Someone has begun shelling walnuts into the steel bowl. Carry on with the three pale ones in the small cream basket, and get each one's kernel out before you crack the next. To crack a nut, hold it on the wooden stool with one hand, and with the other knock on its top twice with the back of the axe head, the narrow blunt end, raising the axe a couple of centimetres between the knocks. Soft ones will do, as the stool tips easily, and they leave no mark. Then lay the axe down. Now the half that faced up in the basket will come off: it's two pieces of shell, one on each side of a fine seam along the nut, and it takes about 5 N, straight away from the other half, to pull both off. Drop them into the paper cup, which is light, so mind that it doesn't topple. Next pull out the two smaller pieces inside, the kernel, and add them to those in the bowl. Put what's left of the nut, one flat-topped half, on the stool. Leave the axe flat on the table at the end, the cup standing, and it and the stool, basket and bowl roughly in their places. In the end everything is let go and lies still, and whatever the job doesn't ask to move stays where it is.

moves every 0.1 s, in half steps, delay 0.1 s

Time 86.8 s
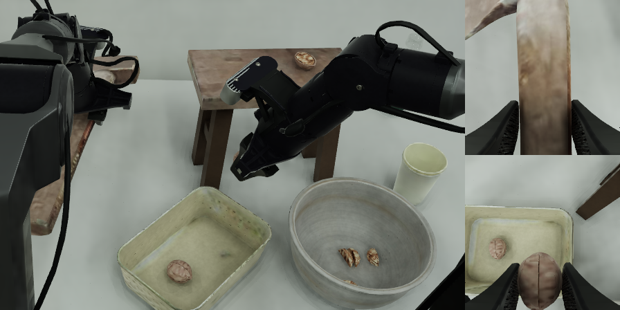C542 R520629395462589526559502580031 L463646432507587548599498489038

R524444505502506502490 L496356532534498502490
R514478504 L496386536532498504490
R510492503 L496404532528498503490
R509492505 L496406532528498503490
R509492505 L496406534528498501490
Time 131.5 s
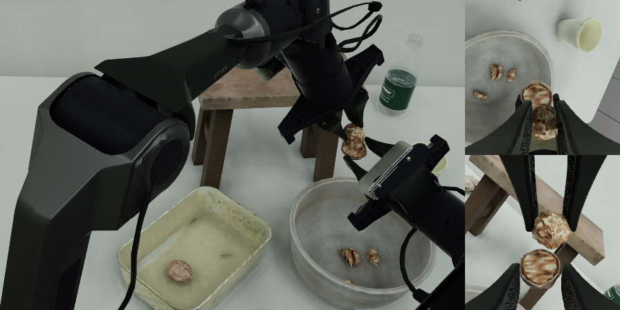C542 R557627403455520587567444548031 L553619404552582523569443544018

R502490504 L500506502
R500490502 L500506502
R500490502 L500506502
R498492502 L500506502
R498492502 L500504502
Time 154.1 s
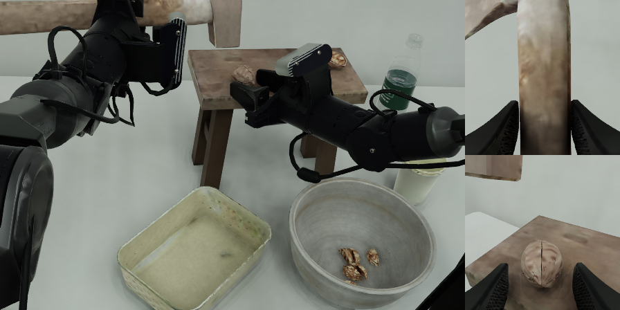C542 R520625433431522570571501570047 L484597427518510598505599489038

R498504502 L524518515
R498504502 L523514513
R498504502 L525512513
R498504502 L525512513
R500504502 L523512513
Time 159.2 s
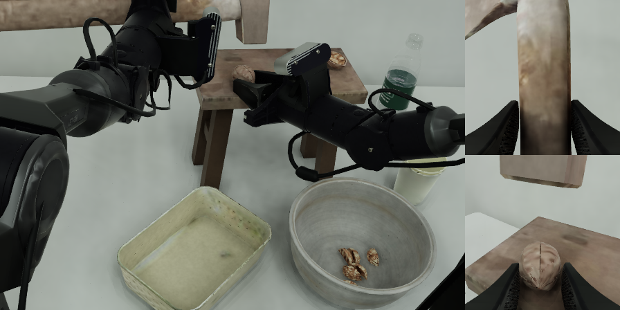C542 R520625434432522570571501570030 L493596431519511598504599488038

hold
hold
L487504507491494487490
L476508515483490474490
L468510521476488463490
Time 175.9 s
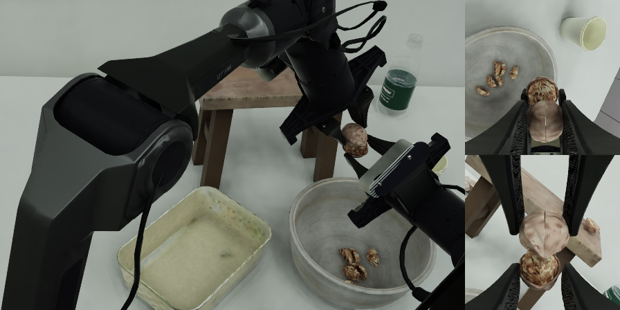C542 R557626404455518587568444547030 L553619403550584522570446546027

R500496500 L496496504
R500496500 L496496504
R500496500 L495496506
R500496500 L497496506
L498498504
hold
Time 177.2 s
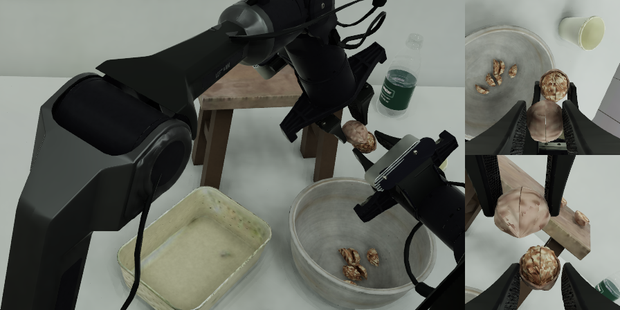C542 R562626408460518590571444543030 L553618403551583522570445547027

R571498546500524500490 L517518524517510508490
R570498542500524500490 L522522533525514511490
R572498540500524500490 L528522537531516512490
R576498539500524500490 L534520538533518512490
R576496537500524500490 L534516536533518512490
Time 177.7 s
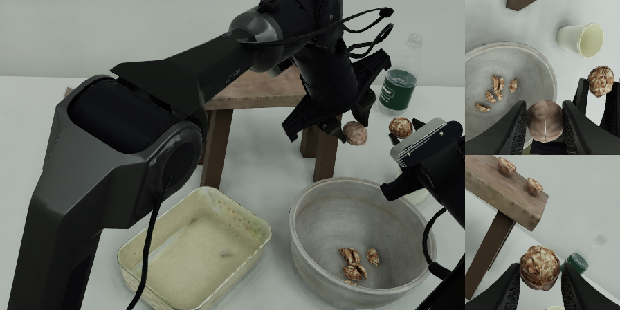C542 R578627417477518596578445529030 L555622407548583527575445537027

R579496533500524500490 L537516532533518512490
R581498529500526500490 L537514530533520512490
R579498527500524500490 L539514531533520512490
R582496523500524500490 L539512529533520512490
R584496522500526500490 L541510527533520512490
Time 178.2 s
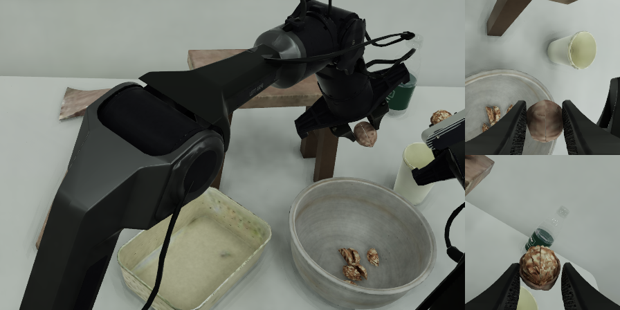C542 R595627423495518598582445515030 L561625413546581537582446518027

R582496519500524500490 L541508525533522512490
R583496515500524500490 L544508523533522512490
R587496512500526500490 L544508523533522512490
R583496509500524500490 L544506521533522510490
R584496505500526500490 L548506521533522510490
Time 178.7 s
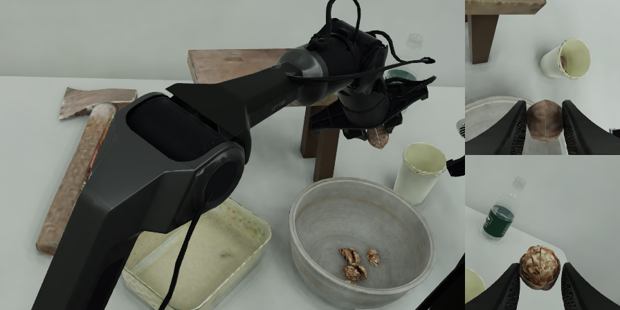C542 R614627427515519597583445498030 L568629418545577546587451496027

R586496502500526500490 L550506522533522510490
R584496501500526500490 L548504519533522510490
R587496498500526498490 L550506518533524510490
R587496494500526498490 L553506516533524510490
R585494491502524498490 L553504516533522510490
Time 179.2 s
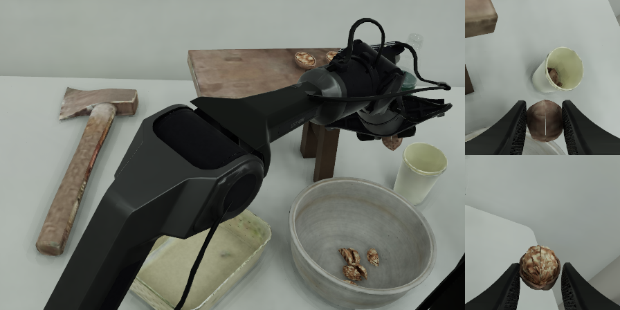C542 R632627426532519593582445483030 L576631422547571553588459477027

R557494494502516500490 L560508519537524510490
R528496499502508500490 L570510522541528511490
R506496503 L576518527545530511490
R500496504 L577522529547532513490
R500496504 L573528532545528511490
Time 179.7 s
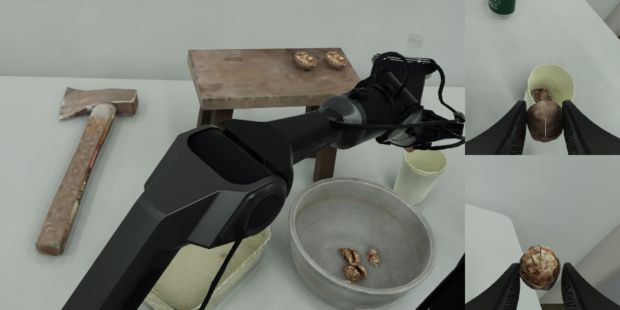C542 R639627425539519590580445477030 L586635427550562560586472457027

R500496504 L563528533541524509490
R500496504 L551526528536520506490
R500496504 L538512516526516505490
L533508512522514504490
L529504511522512502490
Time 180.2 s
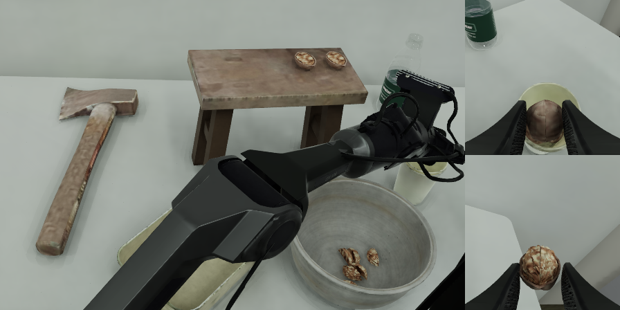C542 R639627425539518590580445476030 L595643433554553565581488443027

L529506509520512502490
L525508509518510502490
L523506507516510502490
L522504504516508502490
L520502504516508502490
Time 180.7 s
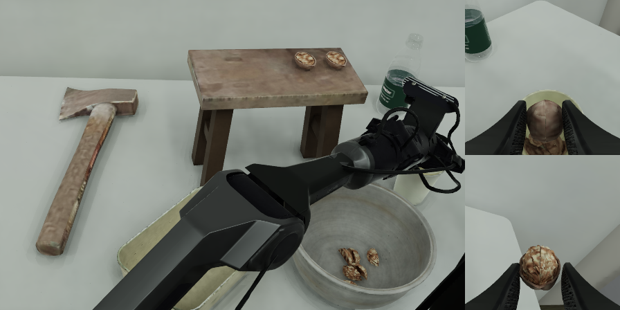C542 R640626425539518590580445476030 L598646436556548567578494438027

L520502504516508502490
L520500502512508499490
L516496500508506499490
L514494498506506499490
L512492497506506499490
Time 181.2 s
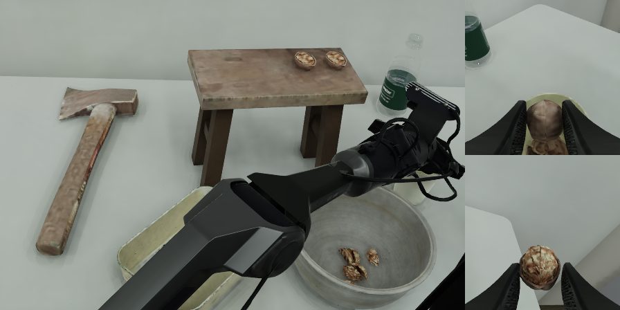C542 R640626425539518590580445476030 L600648437557546568577499436027

L511492495504504498490
L510494497504504498490
L510494497504504496490
L508494497
L506496497
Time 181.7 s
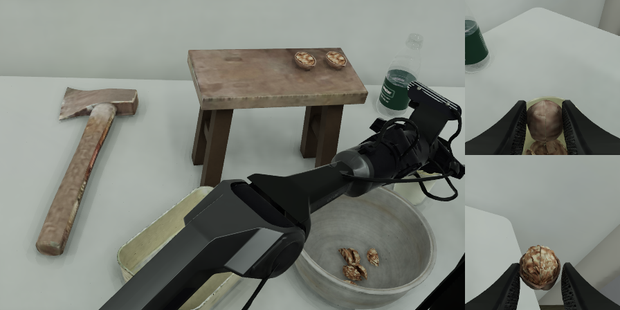C542 R640626425539518590580445476030 L601647437559544568576500435027

L502502496
L500504496
L500504498
hold
L502496498
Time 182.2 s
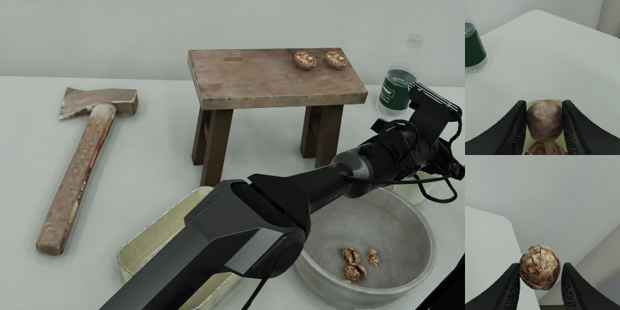C542 R640626425539518590580445476030 L601647437559543568576500435027

L502496498
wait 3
L500498500500500500516
L500498500500500500516
L500498500500500500510
hold
hold
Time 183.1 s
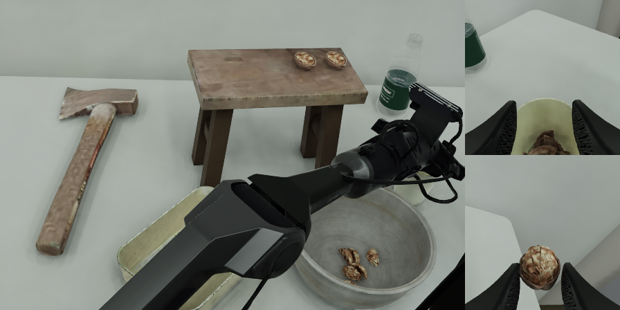C542 R639626425539518590580445476030 L601648437559543568575500434041

hold
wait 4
L483480494486492496500
L465462490475484491500
L450450480463478488500
L442450477459474487500
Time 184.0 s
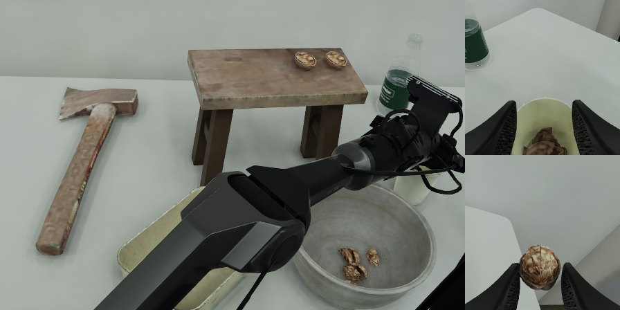C542 R639626425539518590580445476030 L598641435557548567579491439041

L437460473457472487500
L433468470455472489500
R470500503500490500490 L434478475459474489500
R439500507500482500490 L438486481463476492500
R420500509500476500490 L441492485467478492500
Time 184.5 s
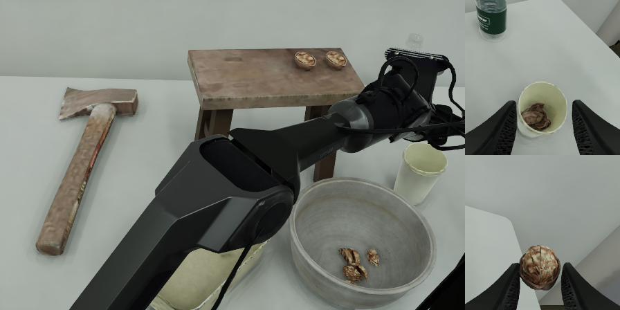C542 R637626426536518591581445479030 L588631428551559562586470458041

R409500508500474500490 L443496484468480494486
R407500504500474500490 L444494482469480492486
R409500502500474500490 L443494484471480493493
R410500496500474500490 L443494484471480493500
R408500494500474500490 L444494482469478492500
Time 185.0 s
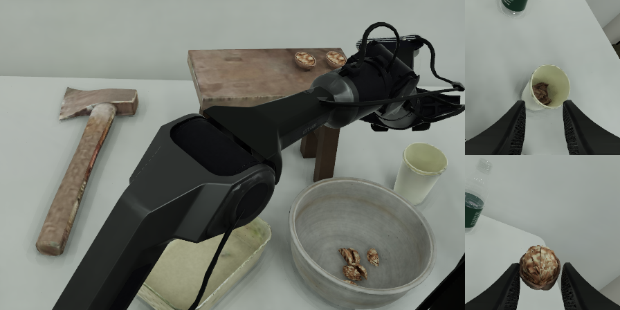C542 R619626427519518597583445494030 L578627424548567556587458475028

R410500492500474500490 L446496482471480493500
R411500486500474500490 L446496480469480492500
R409500484500472500490 L446496478469480492500
R411500482500474500490 L448496478469480492500
R412500476500474500490 L448496476471478493500
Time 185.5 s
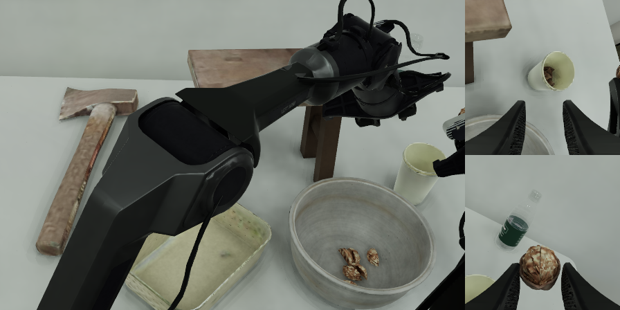C542 R600626425501518598583444509030 L570623419547574548586449495028

R411500472500472500490 L448496476469478492500
R415502472500474500490 L450498476469480492500
R415502466500474500490 L451496472469482492500
R414502462500474500490 L451496470469482492500
R418502463500474500490 L451496468469482492500
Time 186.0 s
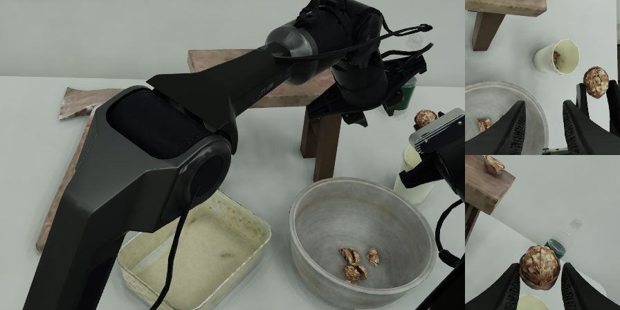C542 R582626419482518597579444525030 L562619413547579540581444515028

R422502459500474500490 L453494467469480492500
R423502455500474500490 L454492465469480492500
R423502453500474500490 L456492463469482492500
R425502447500474500490 L456492461467484492500
R430502446500474500490 L458492459467484492500
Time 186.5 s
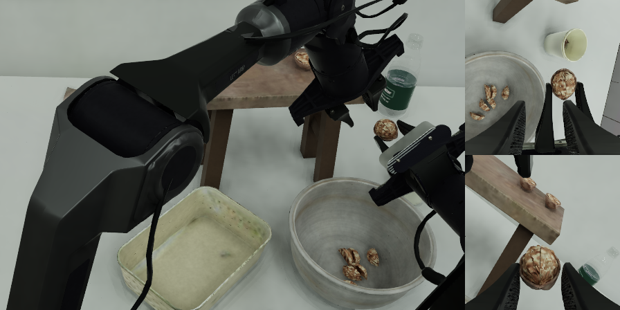C542 R568626412467517593574444537030 L555614407549582531575443533028

R435502448500476500490 L462492460469484492500
R454502461498482500490 L469498468476488495500
R475502475498490500490 L485518488484492498500
R489502487 L498536502490496501500
R495500491 L501540506494496503500
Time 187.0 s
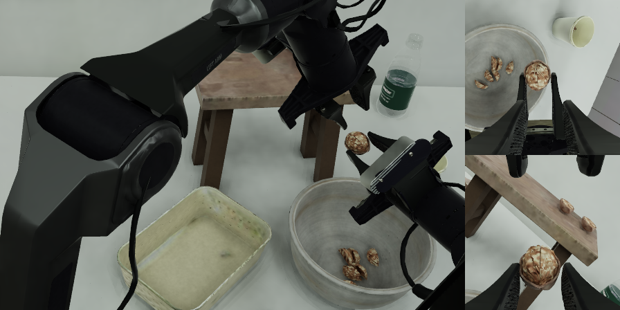C542 R558626405456518588569444546030 L551612401551583523569444546028

R499498494 L505542511496496504500
R499498494 L507544513496496504500
R499500494 L509542513
R498498496 L507542511
L507538509
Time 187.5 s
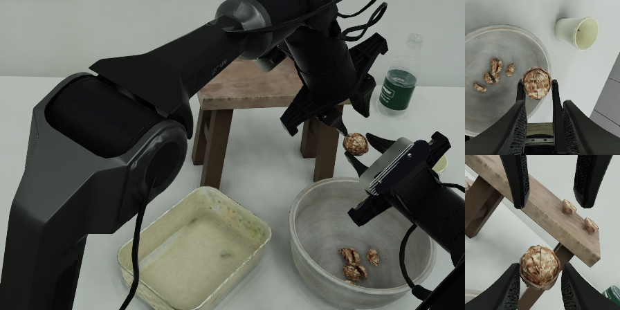C542 R558626404455518587568444547030 L552615403551583523569444547028

L507538509
L507538507
L503534506
L502528504
L500526502
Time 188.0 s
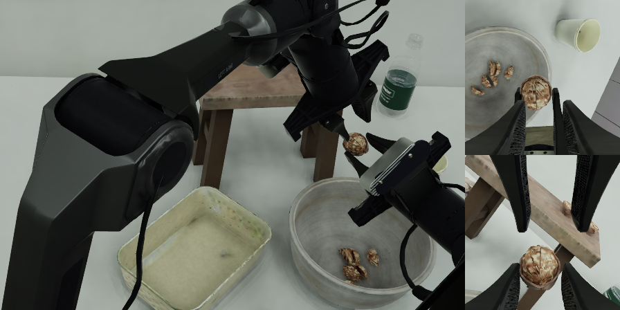C542 R558626404455518587568444547030 L554618404551583523569445547028

L500524502
L500524502
L498524502
L498520502
L498512502
L498506502
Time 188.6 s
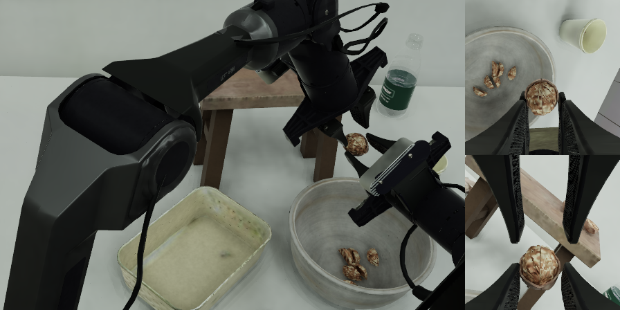C542 R558626404455518587568444547030 L554620404550584522569446548028

L498502502
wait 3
L502506504500502500500
L505512509502502500500
L507516511
L507512511502504500500
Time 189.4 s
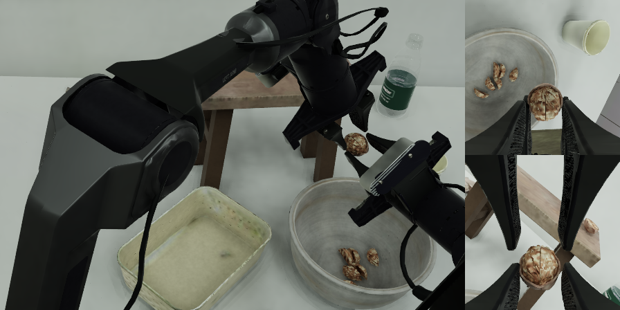C542 R558626404455518587568444547030 L554622404549584522569447548028

L505512509
L507510507
L509508507
L509504507
L508500505
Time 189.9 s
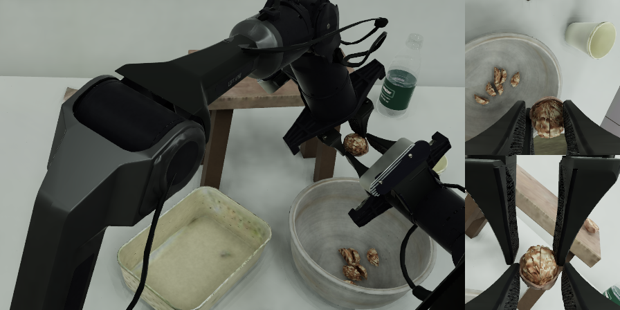C542 R558626404455519587568444547030 L555626406549585522570447548028

L506498503
L506496503
L506496503
L506496503
L504498500
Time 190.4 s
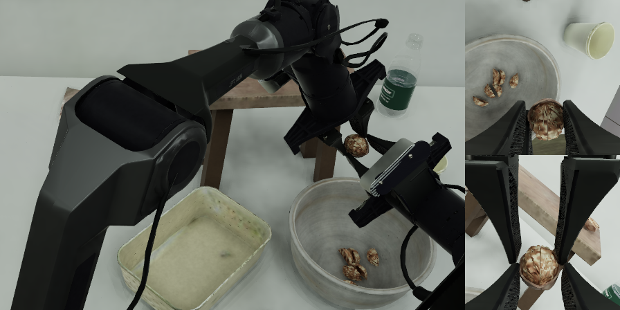C542 R558627404455519587568444547030 L555626406549584522570447547028

hold
hold
L502498500500498500482
L500498500500498500482
L500500498500498500491
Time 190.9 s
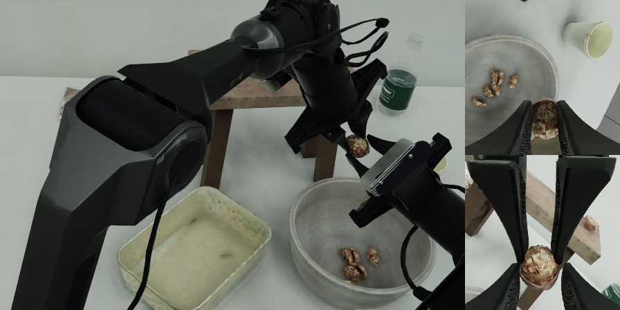C542 R558627404455519587568444547030 L556626406549584522570446546018

L500500500500500500492
L500500500500500500492
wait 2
L498494498
L494490495
L492488495
L491484493
L489478491
L489478491
L487476489
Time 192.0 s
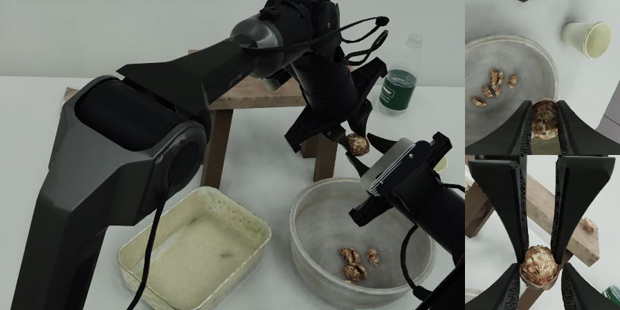C542 R558626404455518588568444547030 L556625406549584522570446546018

R502504500 L485474486
R502506500 L485472486
R504508500 L485470486
R504510500 L484468484
R506510501 L486468484
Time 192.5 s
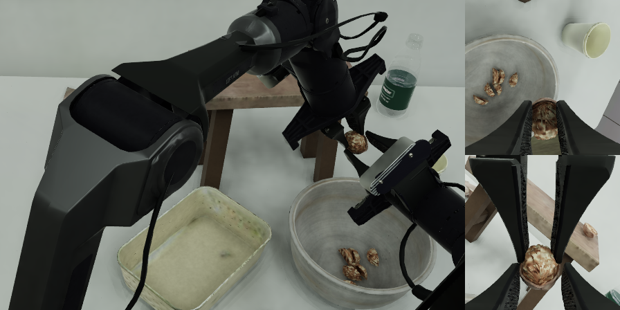C542 R557625404454517587568444547030 L554624406549584522570447547018

R506510501 L487470487
R506510501 L489472487
R506508501 L491478491
R504506500 L493484491
R504506502 L493486493
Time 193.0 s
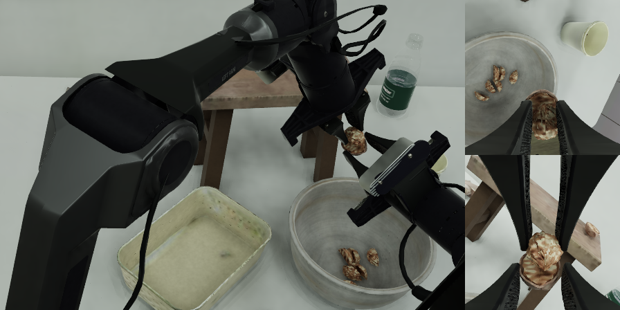C542 R557625404454517587568444547030 L553621405549584522570446547018

R504504502 L494488495
R502504500 L496492498
L496496500
hold
hold
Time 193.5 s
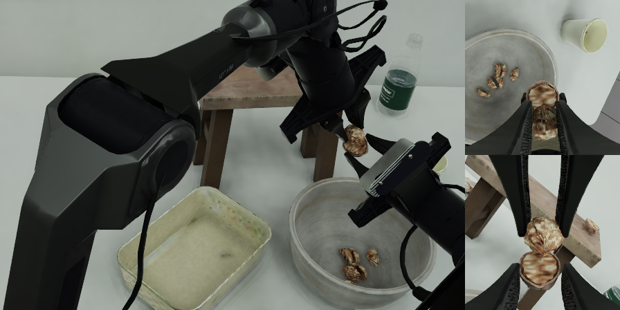C542 R558626404455518587568444547030 L553620404549584522571446546018

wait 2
R508492515495502509490 L476506481
R519488530490506517490 L456510461
R524482539487506523490 L443516449
R525470545487506527490 L459536449501500506490
R529462548487508529490 L480554447501500512490
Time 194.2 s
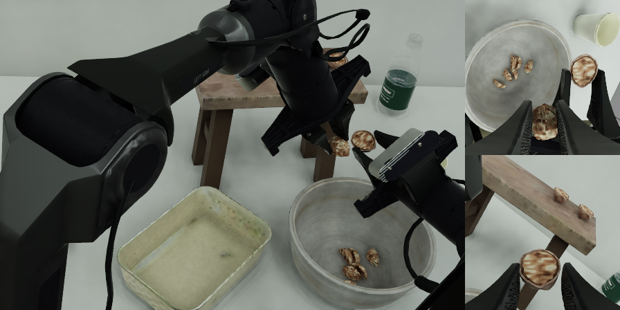C542 R563627410458521588576455547030 L545621396549585521571448548018

R527462543487508525490 L493560453500500514490
R523462547487506525490 L511568459498502518490
R516462552487504525490 L526572465498502520490
R512462552487502523490 L532572469498500520490
R490462557485498523490 L535584478496500522490
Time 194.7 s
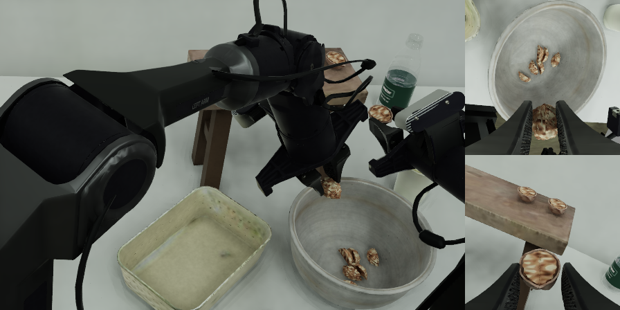C542 R568623419460525588585474546030 L546630387541589519575455548018

R471466565484496520490 L538590488496500522490
R463472564484494518490 L537584494496502520490
R455484563482494514490 L538572504498502516490
R449488563483492510490 L539564514500502514490
R443490562483492508490 L536562518500502514490
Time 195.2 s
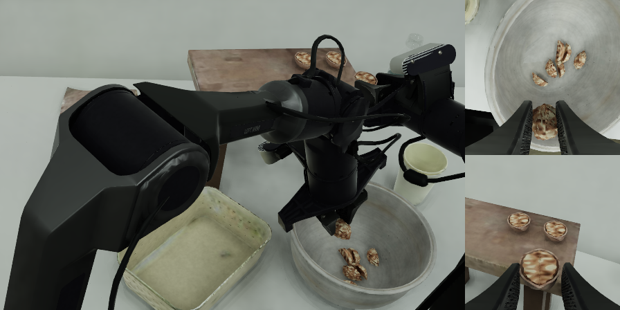C542 R562618432455530584587493549030 L553645385529594516580467550018

R456508551487494505490 L540570525498502514490
R469526541490496503490 L541576527498502516490
R483524528494498501490 L530564519496502514490
R492520517 L526564517496502514490
R497514508 L528566519496504516490
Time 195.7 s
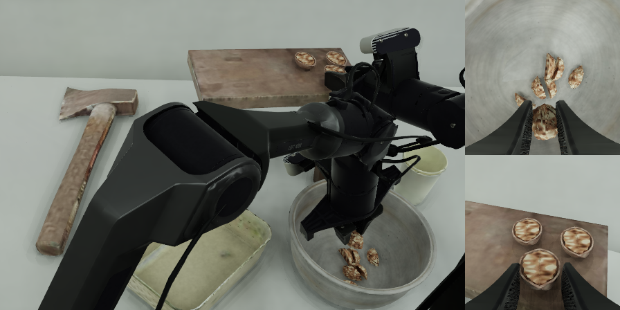C542 R554623440451537579586502551030 L561656391523596516582472550018

R499510506 L524564517496504514490
R500506504506500499490 L517558510497504512490
R502504504 L510552503499502510490
R502504502 L508550501499502506490
R502504500502498498516 L504540496499502506490
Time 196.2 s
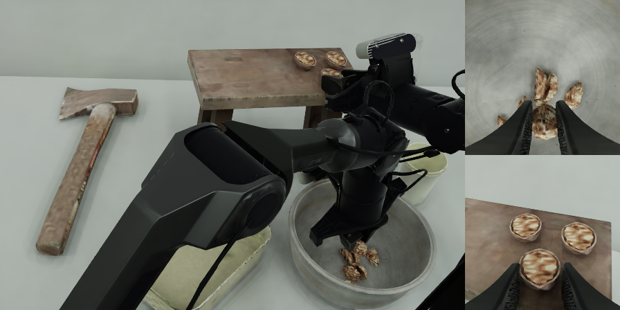C542 R554625441451535580586502551030 L565665395518597514583478550018

R500504500500498498516 L502528496
R502502500500500498510 L504518496
L504514496
L502514496
L502514496
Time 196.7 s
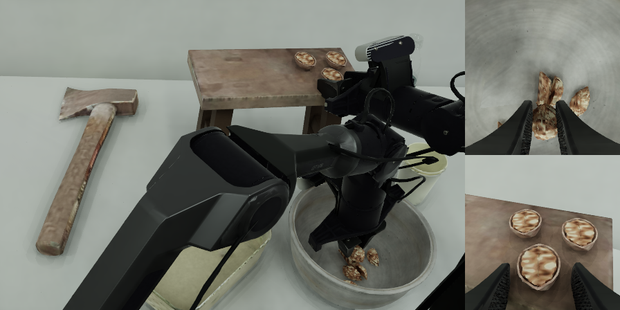C542 R554626441451536580586502552045 L565668395516598513584479551018

L500512496502502502517
L500508498500502502517
L500506498500502500511
L500504500
hold
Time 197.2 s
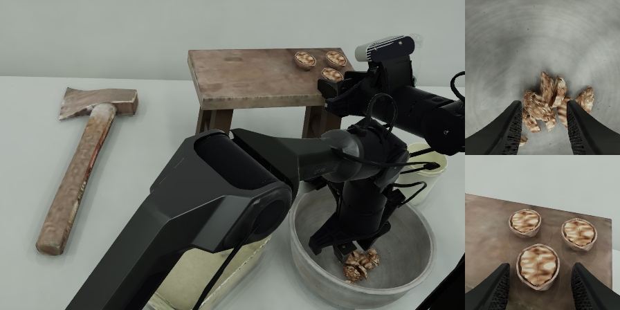C542 R554626441452536580586501552045 L565669395515598513584480550033

hold
R505472492506500503500
R512446485509500507500
R528438481511504507500 L485478486502502502500
R542444481509506507500 L471454475504504502500
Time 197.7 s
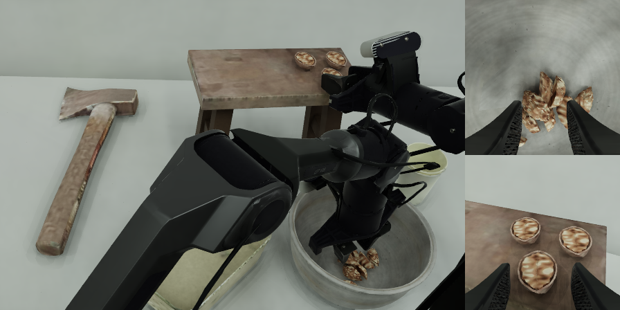C542 R556620440451532581586501551045 L565669394515598513585481550033

R550454482508508505500 L461432467506506503500
R540468486506506505500 L474434477506504501500
R546472483506508503500 L472432477506506501500
R557474478506510503500 L465432470506506503500
R567472475506512505500 L456426465505506507500
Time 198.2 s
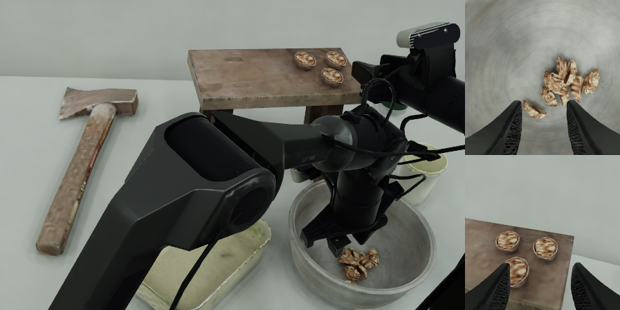C542 R566614436456529585589500546045 L559658389515598516586479546033

R552476482506510505500 L465438472506506505500
R553476478506510505500 L457442473505506507500
R559476472506510503500 L445442472505508509500
R570476468506512505500 L435436469505510509500
R551482476506510505500 L449450474505508507500
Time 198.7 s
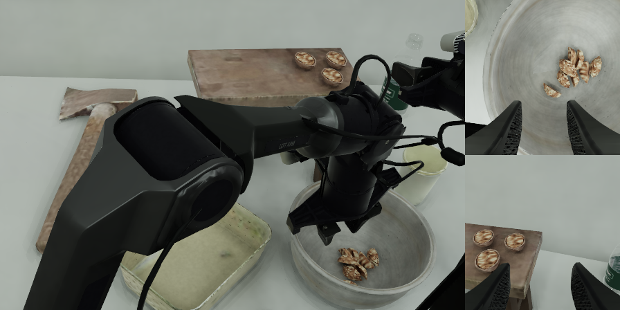C542 R578610432462526589592501539045 L552647384514597519589479542033

R526490485504504502500 L442456479505508507500
R507494493 L430460482507510509500
R500494496 L419458483509510511500
R498494498 L431466490507508509500
R498494498 L436470493507506509500
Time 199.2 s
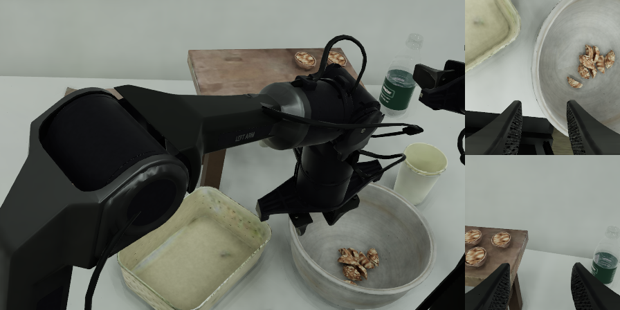C542 R583608429465525590593501536045 L541638380512597523592480533033

R498496498 L440476493505506507500
L444476494505504507500
L450480494503504506500
L458482497503502506500
L462486496503502506500
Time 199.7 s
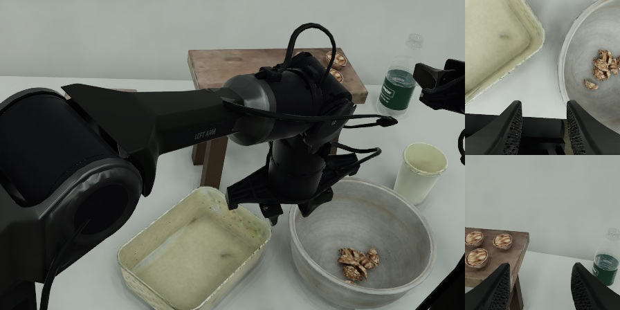C542 R583608429464524590593501536045 L532633379511596527594482528033

L466486496
L468488496502502504500
L468488496
L468488496502502504500
L474490497
